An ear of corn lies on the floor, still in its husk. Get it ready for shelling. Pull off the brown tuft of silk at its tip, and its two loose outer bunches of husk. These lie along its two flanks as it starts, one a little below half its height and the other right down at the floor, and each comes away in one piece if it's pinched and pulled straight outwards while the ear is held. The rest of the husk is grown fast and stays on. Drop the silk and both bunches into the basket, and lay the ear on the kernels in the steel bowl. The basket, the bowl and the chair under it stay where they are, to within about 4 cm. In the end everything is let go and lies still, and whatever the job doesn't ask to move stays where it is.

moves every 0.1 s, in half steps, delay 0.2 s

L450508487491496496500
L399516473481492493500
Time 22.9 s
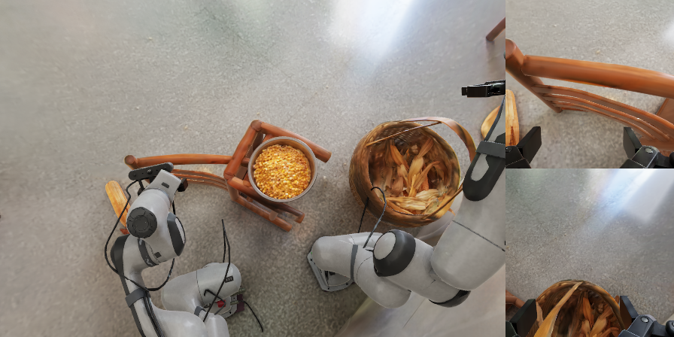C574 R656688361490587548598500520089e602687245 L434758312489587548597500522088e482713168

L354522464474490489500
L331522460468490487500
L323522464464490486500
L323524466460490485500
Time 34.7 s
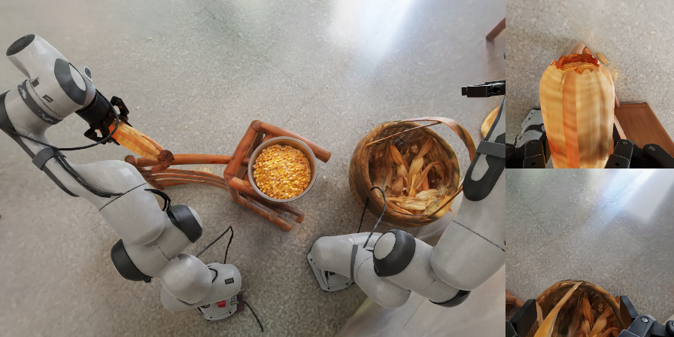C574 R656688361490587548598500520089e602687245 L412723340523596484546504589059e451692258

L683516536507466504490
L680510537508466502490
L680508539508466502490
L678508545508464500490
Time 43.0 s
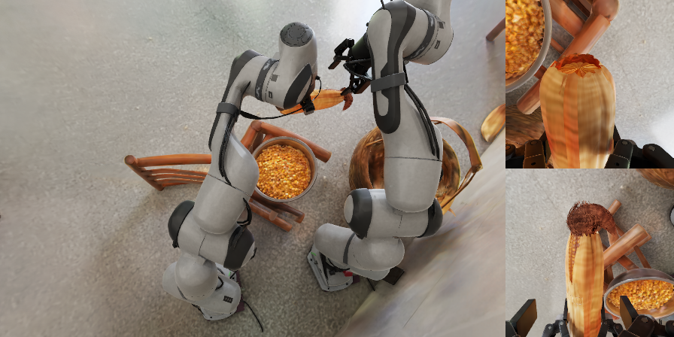C574 R567709377461592489532502405089e589687276 L547728369520598506469500595059e481695264

R498486493495502505500
R499490496
R501494498
hold
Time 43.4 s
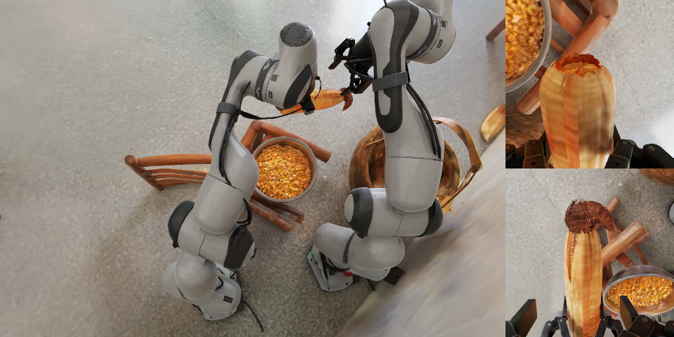C574 R567708376460591488531501405089e589688277 L547728369520598506469500595059e481695264

hold
hold
hold
hold
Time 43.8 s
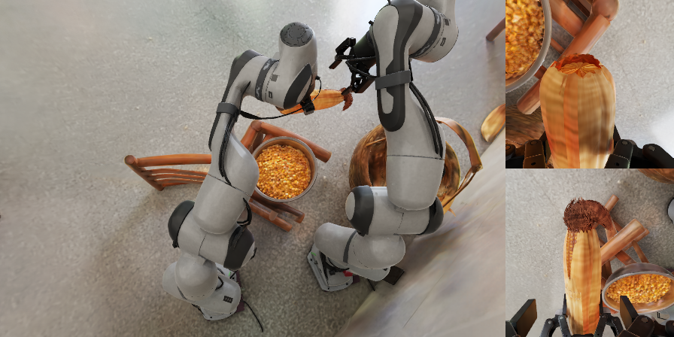C574 R567708376459590487531500405089e590688278 L547728369520598506469500595059e481695264

hold
R489524495500502500500
R480548491499502504500
R472572488498504506500
R468590487500506506500
R465602483
R462610478504502499500
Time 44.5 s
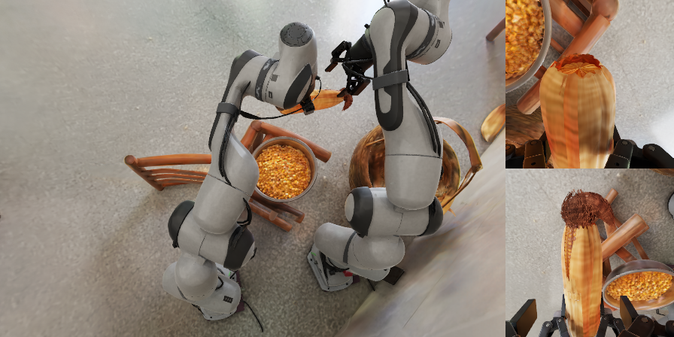C574 R564712376456589484531498405089e589688277 L547728369520598506469500595059e481695264

R469596477507500496500
R476578479509500496500
R490552485509500496500
R499532489511500497500
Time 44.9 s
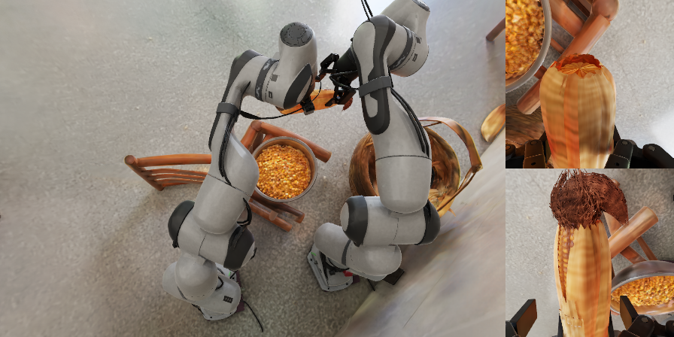C574 R558724374454587483530496405089e586686271 L547728369520598506469500595059e481695264

R504522493511500497500
R505518495511500499500
R507516498509500498500
R509516498509500498500
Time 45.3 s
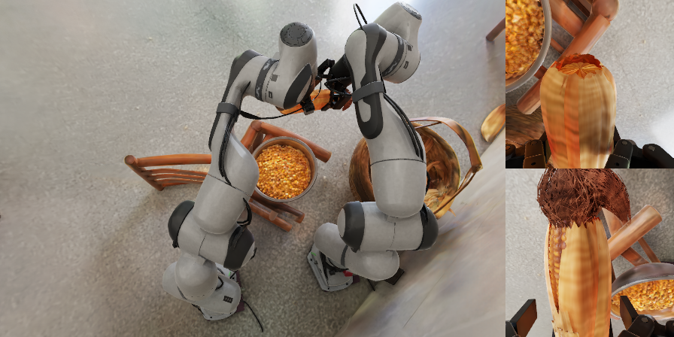C574 R556727373455588483529497404089e584686268 L547728369520598506469500595059e481695264

R507516496507500498460
R503516495504500499460
R500512494502500499460
R499508498500500500460
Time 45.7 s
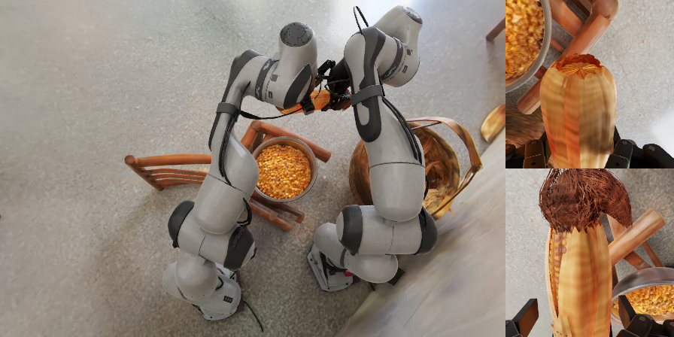C574 R557728373456589486529500404081e583686266 L547728369520598506469500595059e481695264

R498504499498500499460
R498504499498498501460
R498504499498498501460
R498504499498498501460
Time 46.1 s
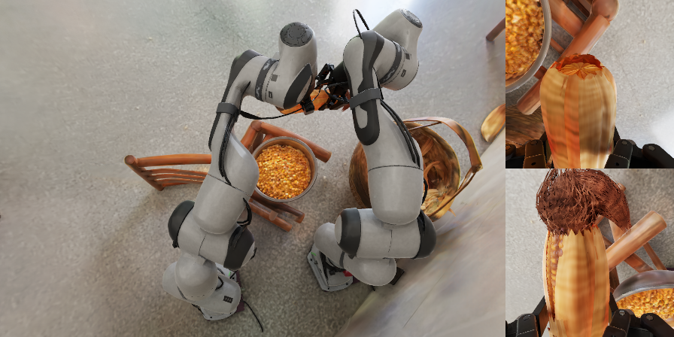C574 R557729373456589488529501404061e582685264 L547728369520598506470500595059e481695264

R498504499
R498504499
R498504499
hold
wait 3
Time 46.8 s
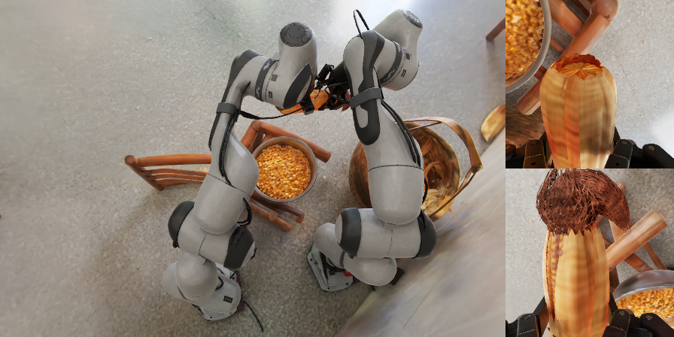C574 R557730373455589487529501404061e582685264 L547728370520598506470500595059e481695264

L501496498
L501496498
L502496499
L502496499
L502496499
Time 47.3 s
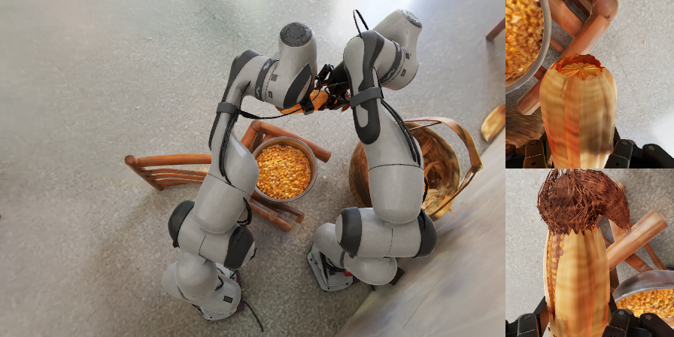C574 R557730373455588487529501404060e582685265 L547728370519598506469500595059e481695264

R500496500499502498460 L503496497
R500496500499502498460 L502496499
R500496500499502498460 L502496499
L502498499500500500531
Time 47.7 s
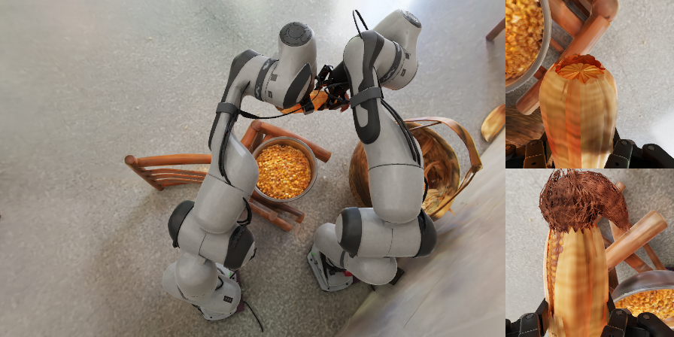C574 R557730373455588487530501405057e582685265 L547728370519598506469500595058e481695264

L503498497500500500531
L503498497500500500531
L501504498498500499523
R505494503 L499516498496500501514
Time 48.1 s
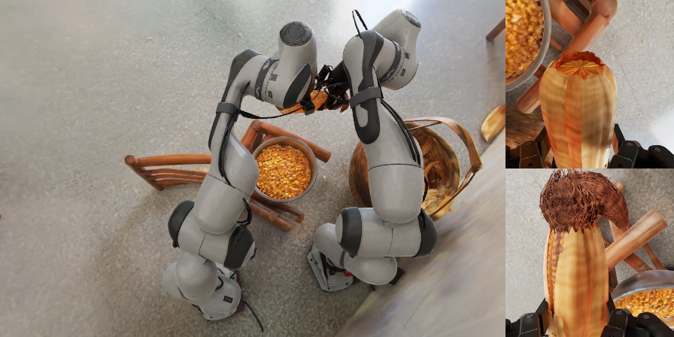C574 R556730372455588486530500405057e582685265 L547726370520598507469499595070e481695264

R505492503 L497522497495500503505
R505490503 L497522497
R505490503 L499518498
R505492503 L498512499
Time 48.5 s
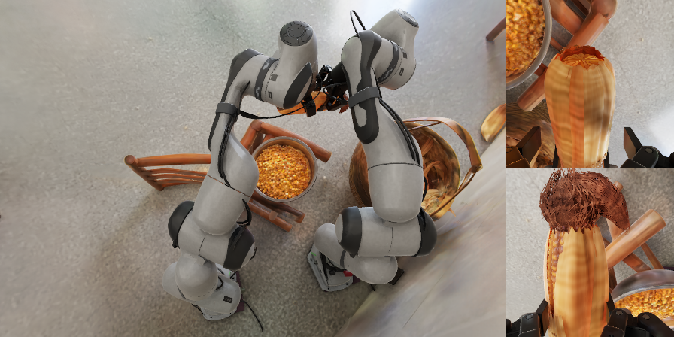C574 R556731372456589485530499405057e583686265 L548726370520598508469499595089e481695264

R506496502 L498506499
R504498501
L497496497
L499496498
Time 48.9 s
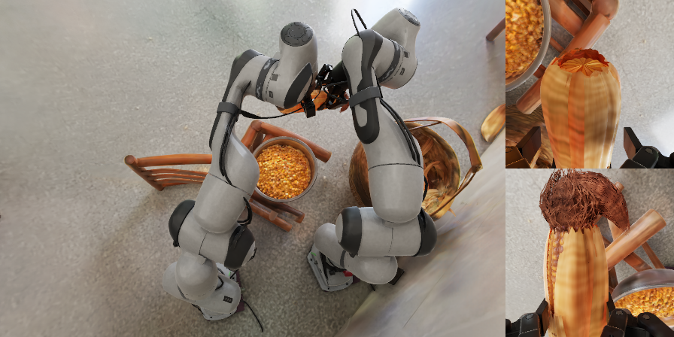C574 R557730373456589486529500404057e583686265 L548728370520598506469500595089e481695264

L498496499
L498496499
L477466492
L458438487
L440420484509506496500
L428414483516512494500
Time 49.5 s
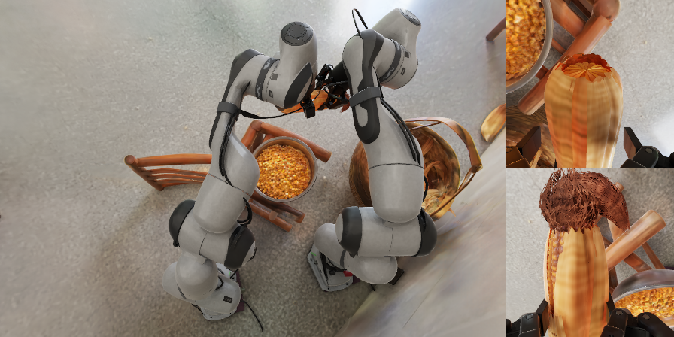C574 R557730373456589486529500404057e583686265 L547727369519598505469501595089e481695264

L424428482533528486500
L428446477544540481500
L428466475558550476500
L426480468565556474500
